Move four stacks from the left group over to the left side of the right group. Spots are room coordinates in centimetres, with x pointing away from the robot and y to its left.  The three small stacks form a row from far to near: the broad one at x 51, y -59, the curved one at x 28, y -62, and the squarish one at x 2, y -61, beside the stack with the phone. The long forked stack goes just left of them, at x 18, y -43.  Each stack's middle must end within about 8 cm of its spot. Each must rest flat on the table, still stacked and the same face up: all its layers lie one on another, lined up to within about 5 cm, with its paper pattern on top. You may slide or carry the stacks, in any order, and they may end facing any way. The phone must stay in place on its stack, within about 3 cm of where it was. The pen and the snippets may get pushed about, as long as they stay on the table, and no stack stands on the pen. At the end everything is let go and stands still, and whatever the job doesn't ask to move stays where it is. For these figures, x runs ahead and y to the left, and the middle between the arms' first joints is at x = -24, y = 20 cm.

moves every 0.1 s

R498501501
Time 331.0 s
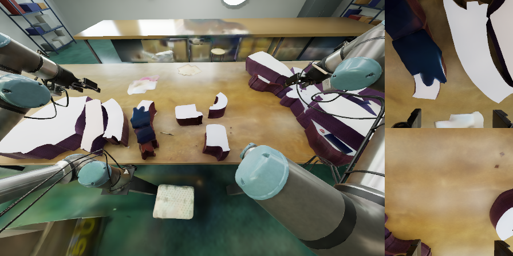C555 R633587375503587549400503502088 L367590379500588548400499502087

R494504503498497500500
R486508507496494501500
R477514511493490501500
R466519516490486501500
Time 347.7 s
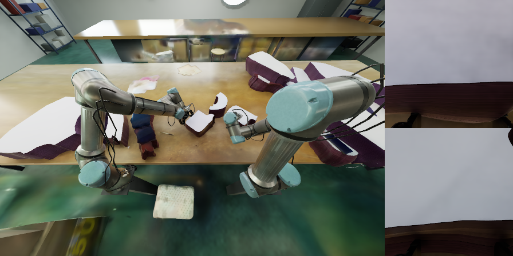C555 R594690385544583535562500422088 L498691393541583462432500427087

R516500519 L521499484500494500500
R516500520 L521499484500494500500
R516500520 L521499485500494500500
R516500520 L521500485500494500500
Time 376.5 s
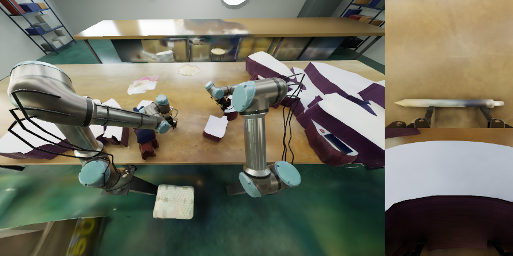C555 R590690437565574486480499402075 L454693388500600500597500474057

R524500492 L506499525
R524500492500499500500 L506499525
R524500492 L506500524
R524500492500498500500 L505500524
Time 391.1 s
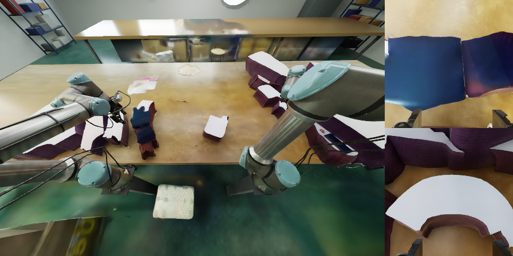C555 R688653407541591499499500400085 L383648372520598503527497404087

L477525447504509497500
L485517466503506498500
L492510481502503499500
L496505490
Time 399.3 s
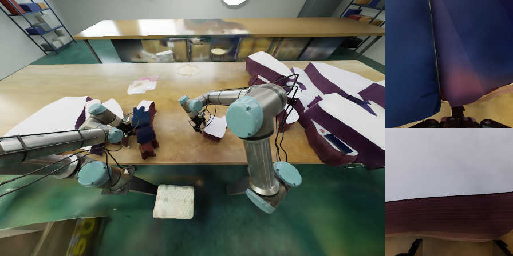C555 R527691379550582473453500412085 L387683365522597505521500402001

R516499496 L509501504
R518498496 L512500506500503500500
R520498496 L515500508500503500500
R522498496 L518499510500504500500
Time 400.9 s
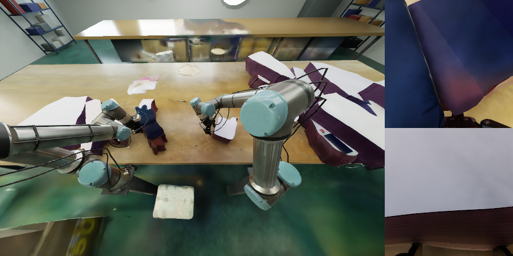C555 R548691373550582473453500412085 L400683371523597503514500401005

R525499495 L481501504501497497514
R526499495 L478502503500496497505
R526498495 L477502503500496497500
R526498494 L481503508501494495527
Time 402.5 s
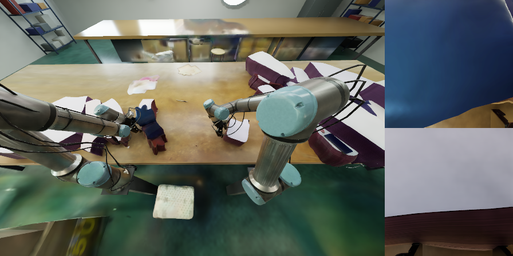C555 R570691368550582473453500412085 L393689386541590518540500408084

R525499494 L507505512501496497500
R525499494 L508503511501498498500
R525499494 L509502510
R525499494 L510501508
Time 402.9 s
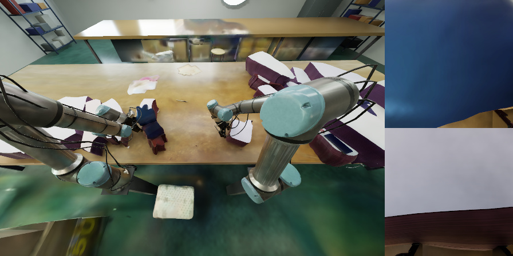C555 R576691366550583473453500412085 L394690389542589520542500409087

R525499494 L511501507
R526499494 L512501506500501499500
R526499494 L512501505500502500500
R526499494 L512500505
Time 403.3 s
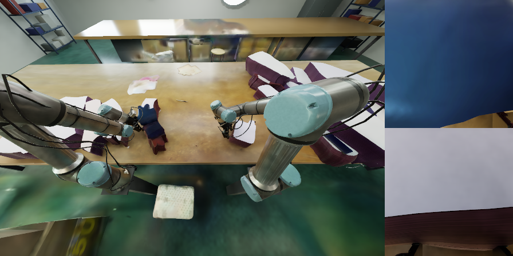C555 R582691365550583473453500412085 L397690390542588520542500409087

R525499495 L512500505500503500500
R525499495 L515500506500504500500
R525499495 L518500507500505500500
R525499494 L520500508500505500500
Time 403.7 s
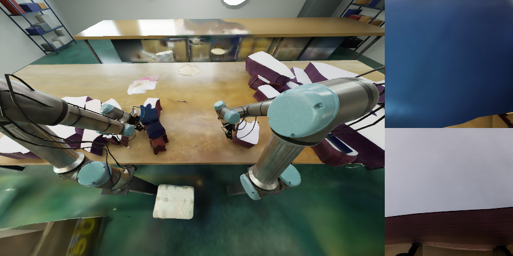C555 R587691363550583473453500412085 L400690391543589519539500408087

R525499494 L522500508500506500500
R526499494 L523500508500506499500
R526499494 L524500508500506499500
R526499494 L525500508500506499500
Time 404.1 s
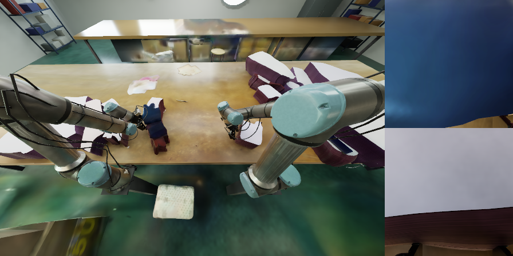C555 R593691362550583473453500412085 L405690393544588517535500406087

R525499494 L525500508500506500500
R525499494 L525500507500506500500
R525499494 L525500507500506500500
R525499494 L525500507500506500500
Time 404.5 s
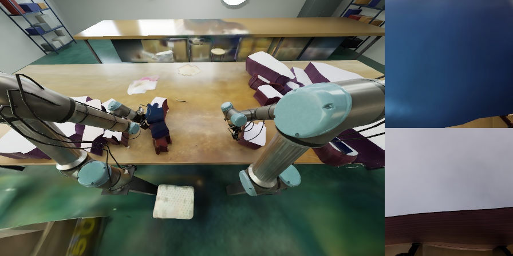C555 R599691360550583473453500412085 L411690395545588515530500405087

R525499494 L525500507500506500500
R525499494 L525500506499506500500
R526499494 L525500506499506500500
R526499494 L525500506499506500500
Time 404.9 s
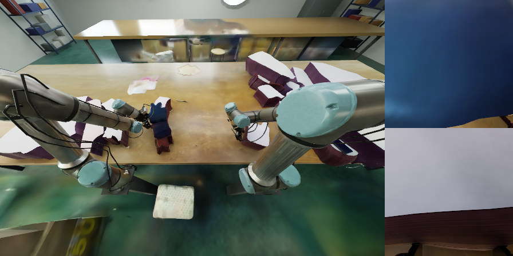C555 R605691359550583473453500412085 L417690396545588512526500403087

R526499494 L526500506500506500500
R525499494 L526500505500506500500
R525499494 L526500504500506500500
R525499494 L526500503500505500500
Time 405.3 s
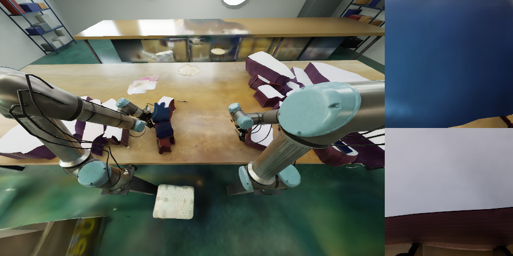C555 R611691357550583473453500412085 L423690397545589510521500402087

R525499494 L526500503500505500500
R525499494 L526500503500505500500
R525499494 L525500503500505500500
R525499494 L525500503500505500500
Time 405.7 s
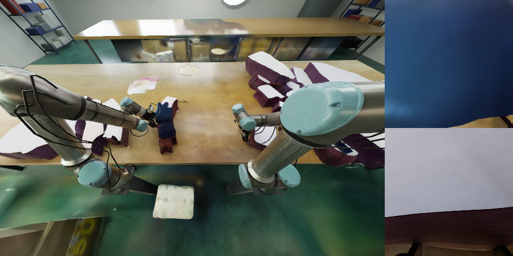C555 R617691356550583473453500412085 L429690398546589508517500401087

R525499494 L525500503500504499500
R526499494 L526500502500503499500
R526499494 L526500501
R526499495 L526500500
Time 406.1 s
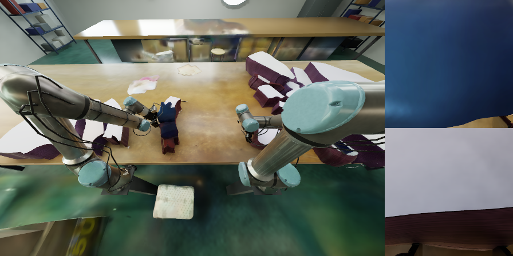C555 R622691355550583473453500412085 L434690398546588507515500401087

R525499495 L526500500
R525499495 L526500500
R525499494 L526500500
R525499494 L526500500
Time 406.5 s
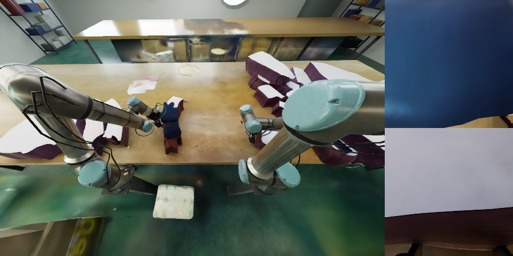C555 R628691353550583473453500412085 L441690398547588507514500401087

R525499494 L526500500
R525499494 L526500500
R525499494 L526500500
R525499494 L526500500
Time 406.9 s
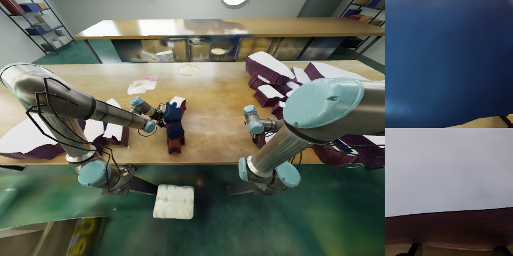C555 R634691352550583473453500412085 L447690398547588507514500401087

R526499494 L526500500
R526499494 L526500499
R526499494 L526500499
R525499494 L526500499
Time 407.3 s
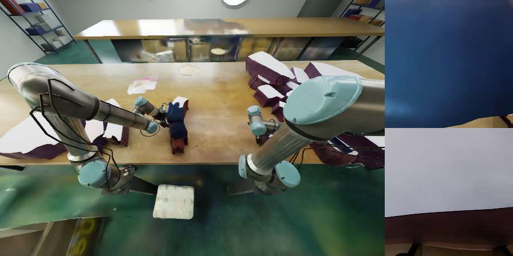C555 R640691351550583473453500412085 L452690398547588507514500401087

R525499495 L526500500
R525499495 L526500500
R525499495 L526500500
R525499495 L527500500
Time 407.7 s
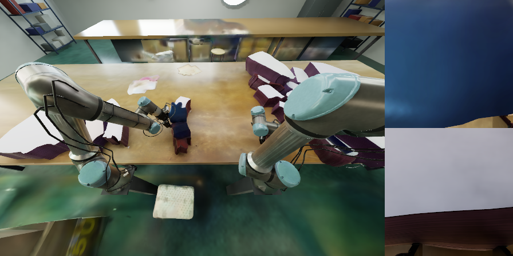C555 R646691350549583473453500412085 L458690397547588507514500401087

R525499494500499500500 L527500500
R525500494 L527500500
R526500494 L526500500
R526500494 L526500500
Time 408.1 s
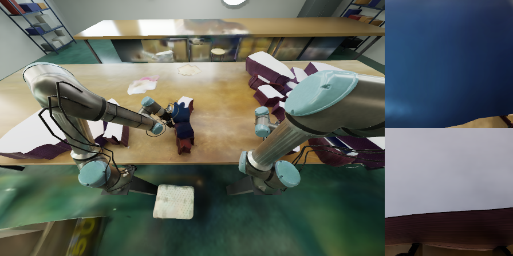C555 R652691349549583474454500411085 L465690397547588507514500401087

R525499494 L526500500
R525499495 L526500500
R525499495 L526500500
R525499495500499500500 L526501500500501500500
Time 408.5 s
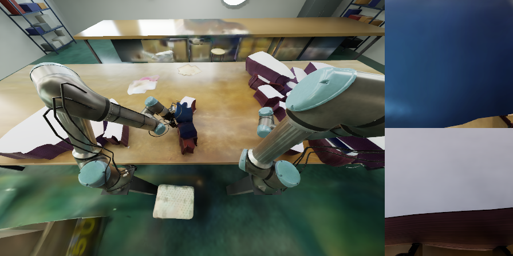C555 R658690347549583474454500411085 L470690397547588507514500401087

R525500495 L526501500
R525500495 L526501500
R525500495 L526501500
R525500495 L526500500
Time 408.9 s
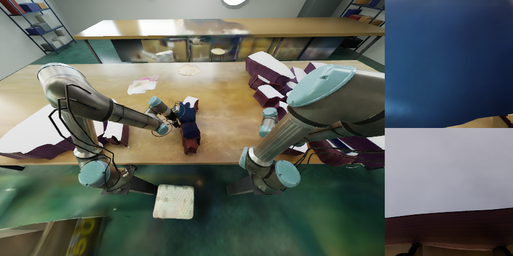C555 R663690347550583474454500411085 L476690397547588507513500401087

R525500495500499500500 L526500500
R525500495 L526500500
R525500495 L526500500
R524500495500498500500 L526501500
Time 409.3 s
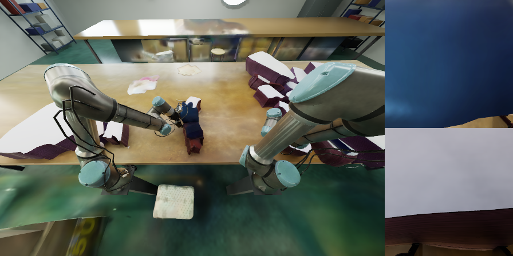C555 R670691345550583475455500411085 L482690397547588506513500401087

R524500496 L526501500
R524500496 L526501500
R524499496 L526501500
R524499496 L526501500
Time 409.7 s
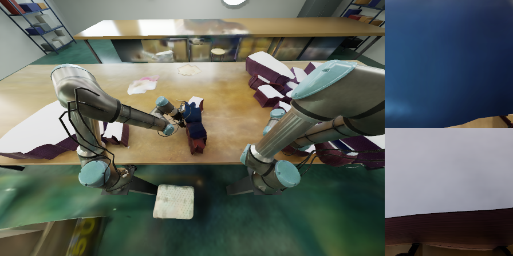C555 R674691345550583475456500410085 L488690397547588507513500401087

R525499496500499499500 L526500500
R521499496 L525500500
R517499496 L525501500
R513499497 L525501500
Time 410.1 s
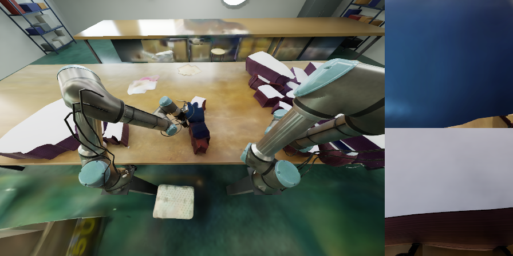C555 R680691344550583476457500410085 L494690397547588506513500401087

R504498500 L526501500
R496496503 L526501500
R489495505 L526501500
R485494507 L526501500
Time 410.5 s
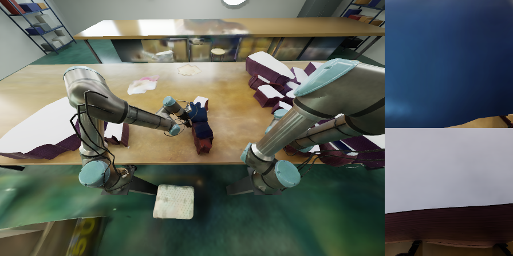C555 R680690344550583476457500410085 L500690397547588507513500401087

R486488506501500501500 L526501500
R489484505 L526501500
R492479503501500503500 L525501500
R494477502502500503500 L525501499
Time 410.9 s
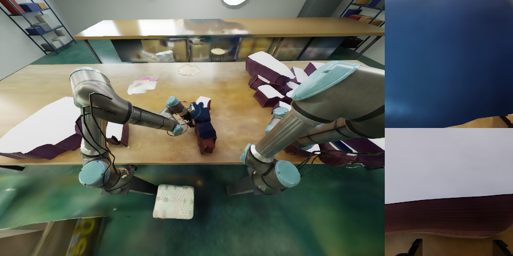C555 R677687345549584476457500410085 L506690397547588507513500401087

R496475502502500503500 L525501499
R496475501502500503500 L525501499
R497475501502500503500 L526501499
R497475501502500504500 L526501500
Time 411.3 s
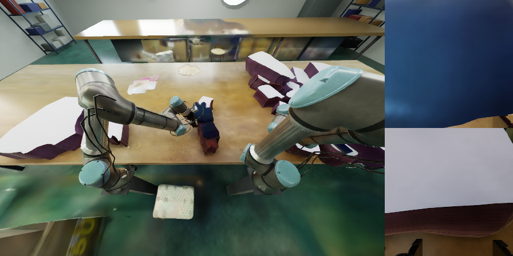C555 R676681346547585478457500410085 L512690397547588507513500401087

R497475501502500504500 L526501500500500499500
R497474501502500504500 L526501500
R497474501502500504500 L526501499500500498500
R497474501502500503500 L526501499
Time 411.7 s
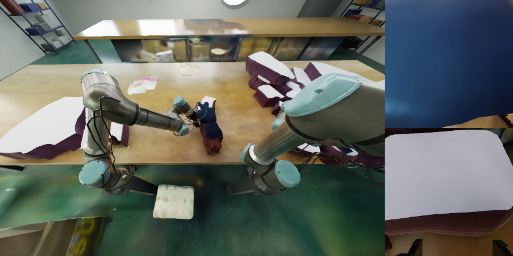C555 R675675346544587479457500410085 L518690397547588507513500401087

R496474501502500503500 L526501499500500497500
R496475501502500503500 L526501499500500497500
R496475501502500503500 L526501499500500497500
R497475501501500504500 L526501499500500497500
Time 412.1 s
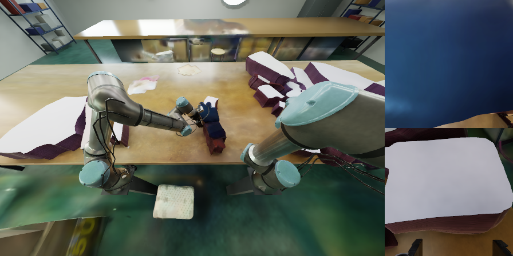C555 R674670347542589480457500410085 L524690397549587507514500401087

R497475501501500504500 L526501499500501497500
R497475501502500504500 L526500499500501497500
R497474501502500503500 L526500498500501497500
R497474501502500503500 L526500498500500497500
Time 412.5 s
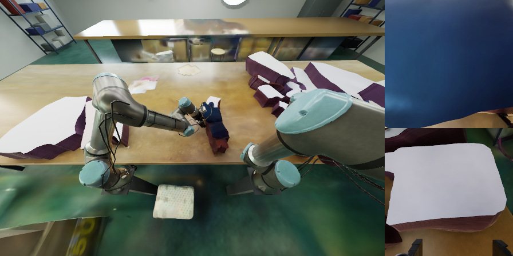C555 R673664347539590481457500410085 L530690397551585507513500401087

R497474501502500503500 L526501498500500497500
R496474501502500503500 L527501498501500497500
R496475501502500504500 L527501498501500497500
R496475501502500504500 L526501498501500497500
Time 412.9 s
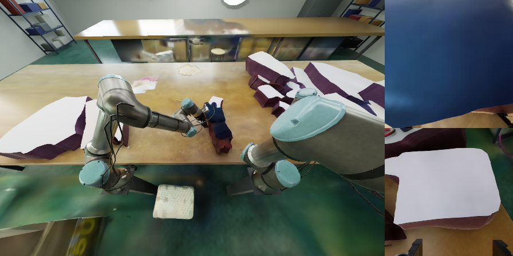C555 R672658347536592483457500410085 L536690396554584507513500401087

R496478502502501504500 L526501498500500497500
R495481503502503504500 L526500498500500497500
R494484503502504503500 L526500498500500497500
R493486504502505503500 L526500498500500497500
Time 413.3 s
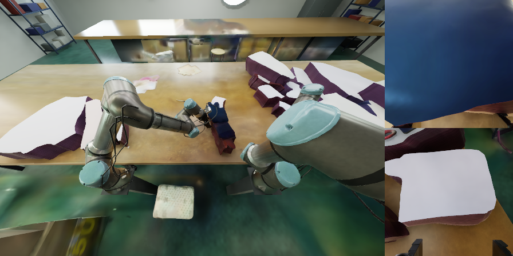C555 R671653348532593484456500410085 L542690396555583507513500401087

R493487504502505503500 L526500498500500497500
R492487504502505503500 L527500498500500496500
R492487504502505504500 L527501498501500496500
R492487504502505504500 L527501498501501496500
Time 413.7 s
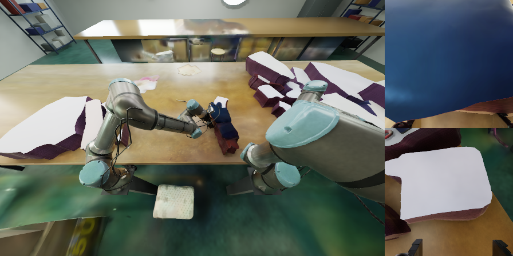C555 R669650349529594484452500412085 L548690395558581508513500401087

R492487504502506504500 L526501497501501497500
R492488504502506504500 L526501497500500497500
R492488505502506503500 L526500497
R492488505503506503500 L526500497500500497500
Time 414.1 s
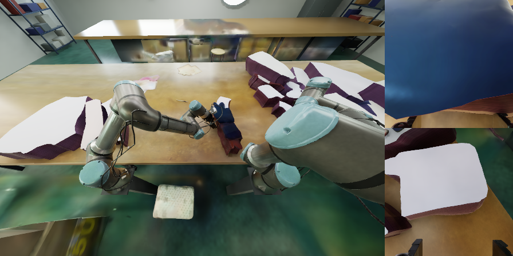C555 R667647350525596484448499415085 L554690395560580508513500401087

R492488505503506503500 L526500497
R492488504503506503500 L526501497500500497500
R492488504503506503500 L526501497501500497500
R493488504502506503500 L526501497501500497500
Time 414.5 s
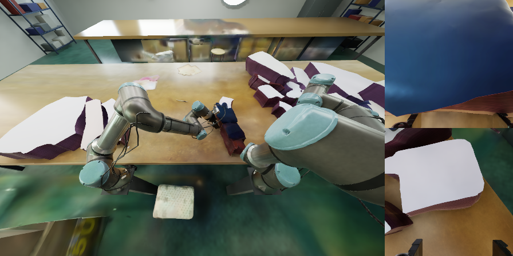C555 R666645352522596485444500417085 L559690394561579508513500401087

R493488504502506504500 L526501497501500497500
R493488504503506504500 L526500497500500497500
R493488504503506504500 L526500497500500497500
R493488504503506503500 L526500497500500497500
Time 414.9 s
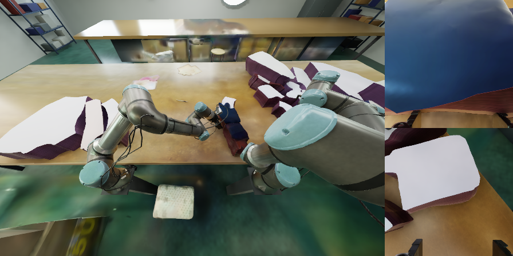C555 R664642353518597486439500420085 L566690394563577508513500401087

R492488505503506503500 L526500497500500497500
R492488505503506503500 L527501497500500497500
R492488505503505503500 L527501497501500497500
R492488504503505503500 L527501497501500497500
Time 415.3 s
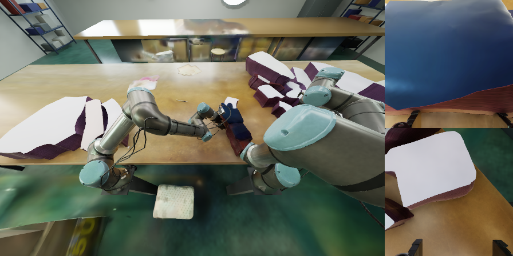C555 R662639354514598488436500423085 L572690393565575509513500401087

R493488504503505503500 L526501497501500497500
R493488504503506503500 L526501497500500497500
R493488504503506503500 L526500496500500497500
R493488504503506503500 L526500496500501497500
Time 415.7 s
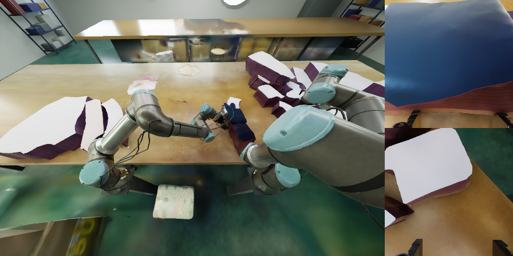C555 R660637355511599489432500426085 L578690392567574509513500401087

R493488504503506503500 L526500496500501497500
R493488504503506503500 L526501497500501497500
R492488504503506503500 L526501497500500497500
R492488504503506503500 L526501497500500497500
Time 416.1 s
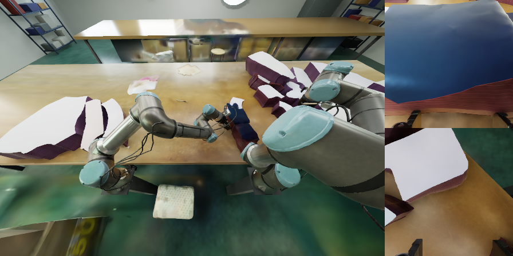C555 R658634356508599491429500430085 L584690392569572509513500401087

R492488504503506503500 L526501496500500497500
R493488505503506503500 L526501497501500497500
R493488505504506502500 L526501497501500497500
R493488505504506502500 L526501497501500497500
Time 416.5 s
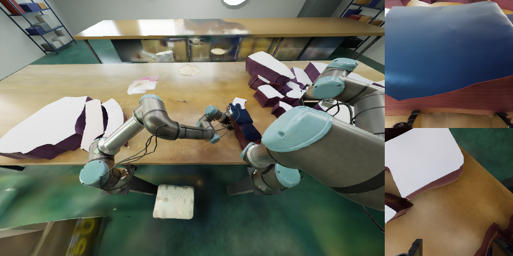C555 R656631358505600494425499433085 L590690391571570509513500401087

R493488504504506502500 L526501497500500497500
R493488504504506502500 L526501497500500497500
R493488504503506503500 L525501496500500497500
R493488504503506503500 L525501496500500497500
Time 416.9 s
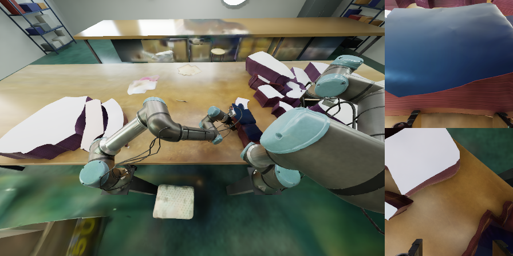C555 R655629359503600496422500437085 L596690390573568510513500401087

R493488504503506503500 L525501496500500497500
R493488504504506502500 L525501497
R493488504504506502500 L526501497500500497500
R493488504504506502500 L526501497
